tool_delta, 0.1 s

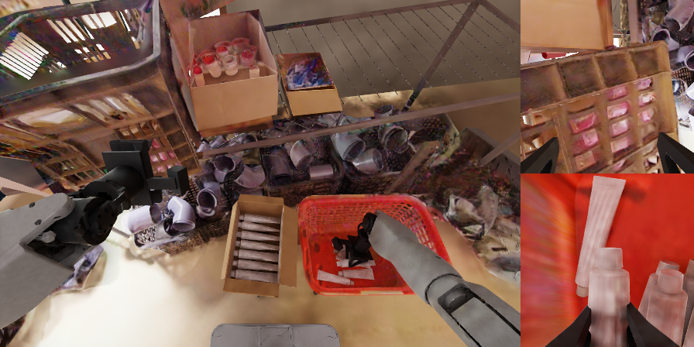R 346 1019 224, -23 88 -42, -2 43 90, 24. L -220 434 294, 8 56 82, 4 82 -57, 78. Base. Head 0 58. Camera 1421, 0 85 52, 100 0 0

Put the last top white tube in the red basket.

R482506519501499502487 L500500500 B500500500
